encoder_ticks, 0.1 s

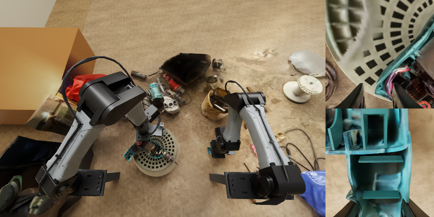R joints 3 190 57 44 0 92, 154 -303 96, 0 0 -100, -100 -1 0, 41. L joints -42 150 58 1 1 46, 220 111 249, -2 0 -100, -100 -4 2, 30. Camera 49 5 1041, 38 1 -93, 2 -100 -1
2083,4214,2694,2544,2051,3100,41,1574,3752,2708,2062,2056,2569,30

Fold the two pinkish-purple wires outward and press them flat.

2083,4214,2694,2544,2051,3100,0,1575,3750,2711,2058,2046,2570,30
